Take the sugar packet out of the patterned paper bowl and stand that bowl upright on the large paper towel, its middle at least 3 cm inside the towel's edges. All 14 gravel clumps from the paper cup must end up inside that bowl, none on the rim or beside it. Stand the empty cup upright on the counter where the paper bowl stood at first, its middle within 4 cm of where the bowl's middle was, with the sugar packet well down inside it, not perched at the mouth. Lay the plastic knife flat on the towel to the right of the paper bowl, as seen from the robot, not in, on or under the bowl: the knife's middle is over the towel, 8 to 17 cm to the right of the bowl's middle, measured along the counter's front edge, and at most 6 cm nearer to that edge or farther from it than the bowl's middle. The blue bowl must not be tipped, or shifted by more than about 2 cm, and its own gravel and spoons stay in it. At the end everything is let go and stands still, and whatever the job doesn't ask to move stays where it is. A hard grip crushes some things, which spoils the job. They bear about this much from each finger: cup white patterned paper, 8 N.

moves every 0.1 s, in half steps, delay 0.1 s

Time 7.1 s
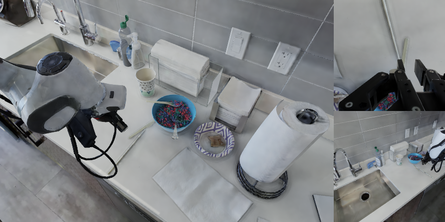C552 R465655355524595522434500575022e391518284

R518558555510506487500
R520554539507504490500
R523548527503504493500
R523542518502504494500
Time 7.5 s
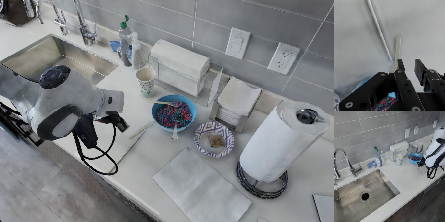C552 R465664361529592525435500576022e395524293

R519538517502502494500
R517532516
R513528514
R511524515
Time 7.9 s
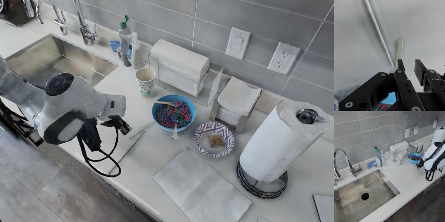C552 R466669362531592525435501576022e397527297

R511522515503502497500
R508522517
R508522517
R506516516
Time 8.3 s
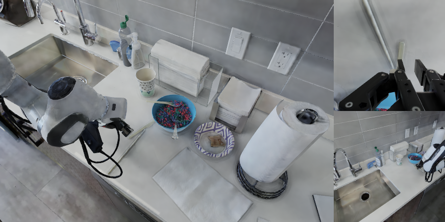C552 R467672363532591525436501576022e399529299

R507510514
R505504513
R506502511
R504500510
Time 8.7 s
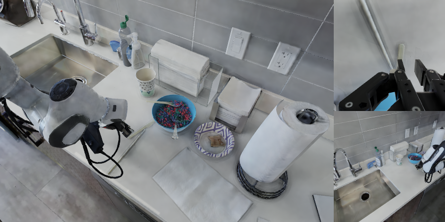C552 R467673363532591525436501576022e399530301

R504500510
R505502509
R504502506
R503502503
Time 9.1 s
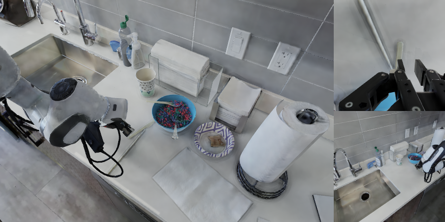C552 R467673364532591526436501577022e399531301

hold
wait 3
R509508495
R517518492
R517518492
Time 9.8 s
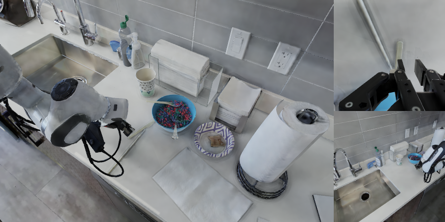C552 R468674364532591526436500577022e400532301

R512520492
R506518496
R501514498501494498500
R498512499501494498500
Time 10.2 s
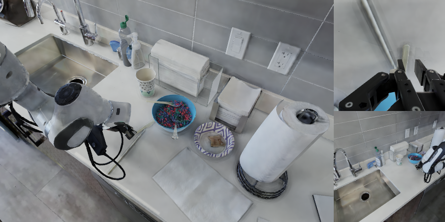C552 R469677363533591526437500578022e402533302

R499510497498494499500
R500510496
R501508498
R501508498
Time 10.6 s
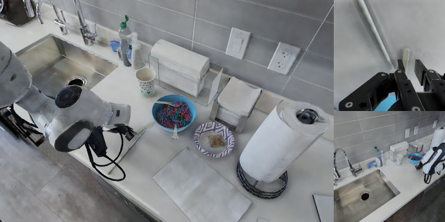C552 R469678363532591526437500578022e403534302

R501508498
R501508498
R501508498
R501508498
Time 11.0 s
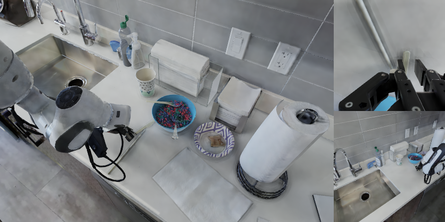C552 R469679363532591526437500578022e404535303

R503510499
R503510499
R503510499
R503510499
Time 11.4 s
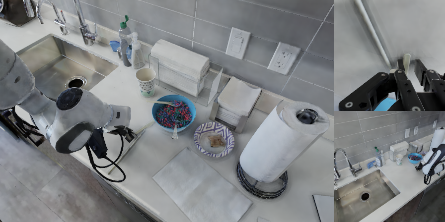C552 R469680363533591526437500578022e404535303

R501512498
R501514498
R501514498
R501514498
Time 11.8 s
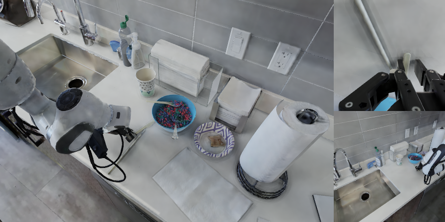C552 R469680363533591527437500578022e404536303

R499514497
R499514497
R499514497
R499514497
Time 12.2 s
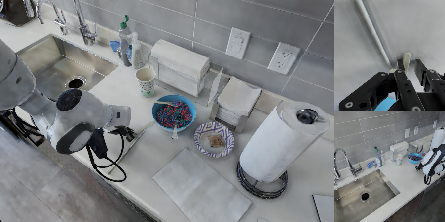C552 R469680363533590527437500577022e404536303

R499514497
R499514497
R499514497498496499477
R499514497498496499477
R499514497497496501480
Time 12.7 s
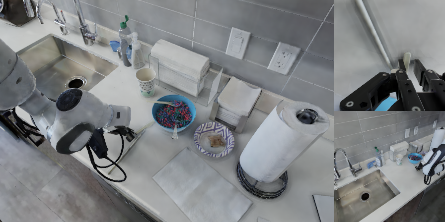C552 R470680363533590527437500577010e404536303

R494514498497496501490
R495514496497498501491
R495514496497498501491
R495514496497498501491
R495514496
R495514496
R495514496
R495514496
R478486471
R462458447
R462450416
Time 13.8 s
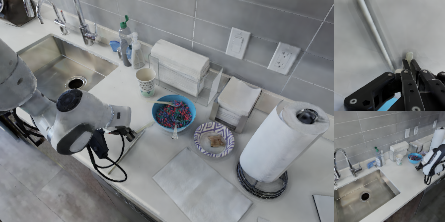C552 R469680362533590527436500577008e405535302

R466442395
R477438386
R502444388500496500491
R520452396
